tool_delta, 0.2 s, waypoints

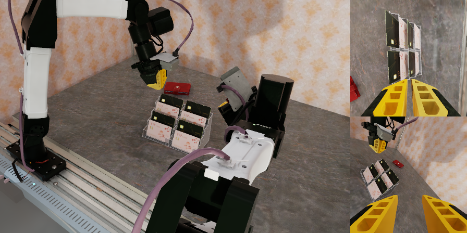R 145 377 615, -15 22 96, 84 -48 24, 40. L -48 445 815, 32 92 -23, -53 -3 -85, 6. Camera 617, 0 57 82, 100 0 0

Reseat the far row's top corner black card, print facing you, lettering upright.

R500500500500500500501 L494514478524502508499
